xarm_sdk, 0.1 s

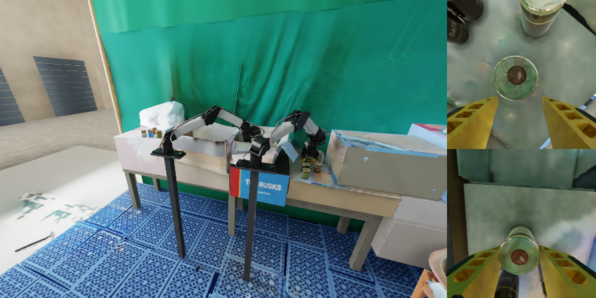R 451 -599 209, 29 3 -96, 8 -100 -1, 50. L 329 -196 247, 14 -22 -96, -82 -58 1, 63. Camera -818 -370 767, 88 30 -38, 32 -95 0
right.set_servo_cartesian([450.5, -599.3, 208.9, -179.3, -16.8, 4.1])
right.set_gripper_position(452)
left.set_servo_cartesian([329.0, -196.3, 246.5, 179.2, -15.2, -54.6])
left.set_gripper_position(573)

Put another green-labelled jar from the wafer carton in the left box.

right.set_servo_cartesian([450.7, -599.0, 208.9, -179.2, -16.9, 4.1])
right.set_gripper_position(327)
left.set_servo_cartesian([340.8, -203.5, 292.5, 179.9, -19.1, -53.9])
left.set_gripper_position(579)
